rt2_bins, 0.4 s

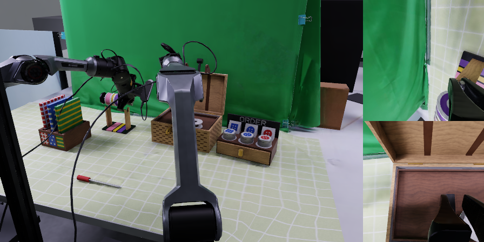R 554 -101 126, 56 -3 -83, -7 -100 -1, 25. L 545 121 127, 66 22 -72, -74 2 -67, 9. Camera -370 -413 490, 87 31 -39, 34 -94 0

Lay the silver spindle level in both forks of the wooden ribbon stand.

0 142 127 161 126 92 127 188 129 122 119 128 128 128 255
